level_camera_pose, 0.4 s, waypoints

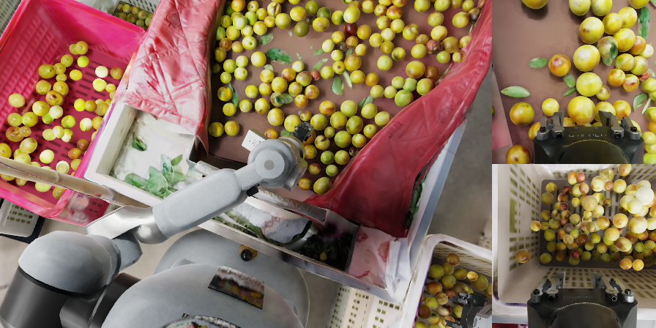R 453 1071 -137, 0 100 0, -28 0 -96, 41. L 145 1144 273, 31 87 39, 42 -49 76, 57. Camera 1160, 0 98 18, 100 0 0
R613768216500600500472500404041 L536786318531587539542451576057

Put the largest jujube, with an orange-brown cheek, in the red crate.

L537789320531587539542451576049
